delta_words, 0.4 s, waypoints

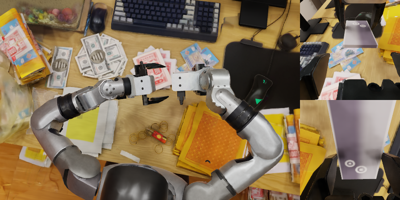R 135 791 227, -12 95 28, -6 -29 96, 54. L 39 770 214, 89 40 21, 9 29 -95, 81. Camera 944, 0 98 20, 100 0 0

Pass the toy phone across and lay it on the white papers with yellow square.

R right 0 tipaway 0 close 13 L right 3 up 3 away 1 tipright 1 open 1
